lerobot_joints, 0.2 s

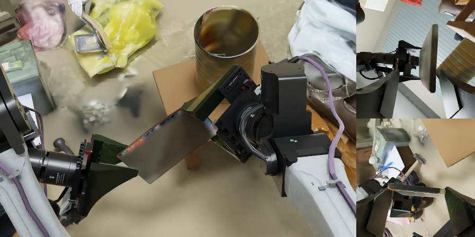R joints 1 58 26 -9 -22 53, 271 -56 308, 69 39 -61, -35 -56 -75, 81. L joints 23 133 60 -80 54 -56, 229 79 248, -17 -95 -26, 84 -1 -54, 61. Camera -92 26 996, 47 -5 -88, -10 -99 0
{"right_j1.pos": 1.3, "right_j2.pos": 58.1, "right_j3.pos": 26.2, "right_j4.pos": -9.2, "right_j5.pos": -21.9, "right_j6.pos": 52.9, "right_grip.pos": 94, "left_j1.pos": 22.9, "left_j2.pos": 133.4, "left_j3.pos": 59.7, "left_j4.pos": -79.7, "left_j5.pos": 53.9, "left_j6.pos": -55.9, "left_grip.pos": 70}

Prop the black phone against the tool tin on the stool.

{"right_j1.pos": 0.1, "right_j2.pos": 58.6, "right_j3.pos": 26.9, "right_j4.pos": -11.5, "right_j5.pos": -25.3, "right_j6.pos": 51.8, "right_grip.pos": 46, "left_j1.pos": 21.4, "left_j2.pos": 130.4, "left_j3.pos": 57.4, "left_j4.pos": -75.1, "left_j5.pos": 55.4, "left_j6.pos": -57.8, "left_grip.pos": 68}
